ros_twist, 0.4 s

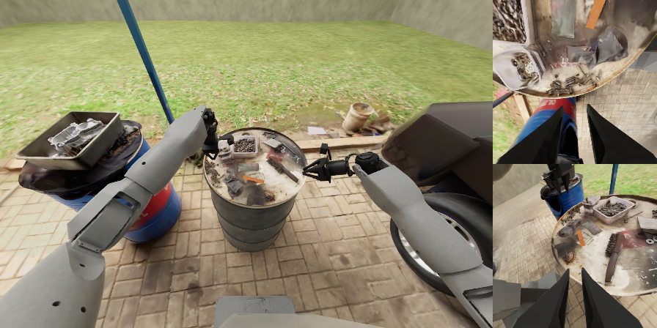R 575 -190 176, 24 83 -51, 88 -41 -25, 19. L 688 215 152, 0 0 -100, -99 -13 0, 37. Base. Head 0 50. Camera 159 59 720, 64 0 -77, 0 -100 0

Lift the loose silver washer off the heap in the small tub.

right_twist: {linear: {x: 0.000, y: 0.000, z: 0.000}, angular: {x: 0.00, y: 0.00, z: 0.00}}
right_gripper: {position: 0.020}
left_twist: {linear: {x: 0.000, y: 0.000, z: 0.000}, angular: {x: 0.00, y: 0.00, z: 0.00}}
left_gripper: {position: 0.038}
cmd_vel: {linear: {x: 0.047, y: 0.013}, angular: {z: 0.000}}
head: {pan: 0.00, tilt: 0.00}
